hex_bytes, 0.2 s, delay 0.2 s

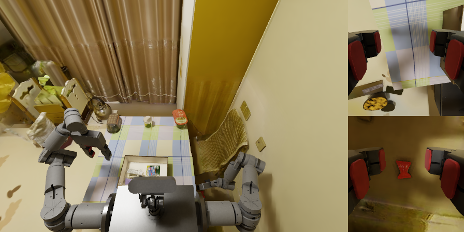R 335 1544 471, -4 97 24, 98 -1 21, 87. L -490 1028 511, 0 100 -1, 98 0 -18, 106. Camera 1695, 2 75 66, 100 -3 0

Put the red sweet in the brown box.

7337E596D80F73B7B3002800800800800800800000
